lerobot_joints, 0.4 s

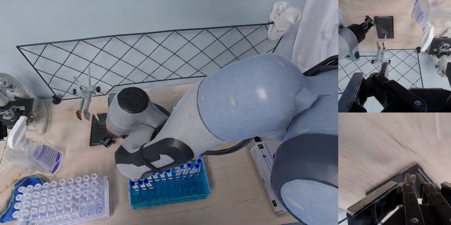R joints 31 38 12 -110 -14 171 3, 512 200 43, 25 32 -91, -77 64 2, 13. L joints 4 -63 6 -158 2 126 7, 351 357 402, 50 0 -86, 0 100 0, 88. Camera 135 48 735, 54 -7 -84, -13 -99 0
{"right_j1.pos": 30.8, "right_j2.pos": 37.6, "right_j3.pos": 12.2, "right_j4.pos": -110.4, "right_j5.pos": -14.3, "right_j6.pos": 171.0, "right_j7.pos": 3.1, "right_grip.pos": 14, "left_j1.pos": 3.7, "left_j2.pos": -63.4, "left_j3.pos": 5.9, "left_j4.pos": -158.4, "left_j5.pos": 1.5, "left_j6.pos": 125.8, "left_j7.pos": 7.0, "left_grip.pos": 100}

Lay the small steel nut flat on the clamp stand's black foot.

{"right_j1.pos": 34.8, "right_j2.pos": 39.8, "right_j3.pos": 9.2, "right_j4.pos": -107.2, "right_j5.pos": -15.1, "right_j6.pos": 172.6, "right_j7.pos": 6.1, "right_grip.pos": 0, "left_j1.pos": 3.7, "left_j2.pos": -63.4, "left_j3.pos": 5.9, "left_j4.pos": -158.4, "left_j5.pos": 1.5, "left_j6.pos": 125.8, "left_j7.pos": 7.0, "left_grip.pos": 100}
